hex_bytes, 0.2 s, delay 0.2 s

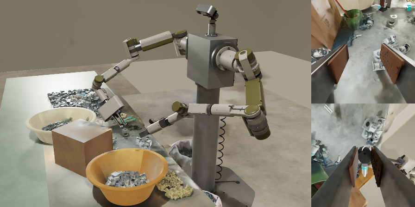R -195 788 1794, 58 62 -54, 76 -64 9, 19. L -58 761 1617, -71 58 39, 54 10 83, 50. Camera 887, 0 34 94, 100 0 0

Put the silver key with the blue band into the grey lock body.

8468257A96F16B3C5DE9880080080080080080066A
